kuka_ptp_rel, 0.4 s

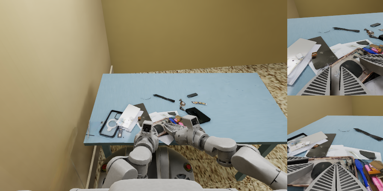R joints -102 -61 -13 -130 60 -24 -7, 492 -95 21, 68 54 -49, 54 -83 -15, 0. L joints 101 4 35 -138 -18 63 40, 469 -15 22, 80 -14 -58, -18 -98 -1, 20. Camera -58 16 795, 70 0 -71, 0 -100 0

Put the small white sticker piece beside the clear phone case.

L: PTP_REL {A1 -0.14, A2 -0.27, A3 0.06, A4 0.14, A5 0.02, A6 0.28, A7 0.21}
L: GRIP(11.4)
